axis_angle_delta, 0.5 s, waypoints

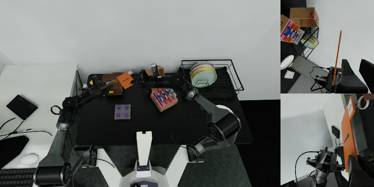R 289 30 424, 28 90 -34, -29 -26 -92, 3. L 286 146 425, 68 -69 -27, 49 15 86, 23. Camera -167 10 1078, 51 -2 -86, -5 -100 -1

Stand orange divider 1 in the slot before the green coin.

right position: 2.6 -11.8 -9.5; rotation: -0.76 -0.57 -0.32 38.9; gripper: 0.0
left position: -0.2 -0.1 -0.1; rotation: -0.37 0.69 -0.63 0.5; gripper: 2.4
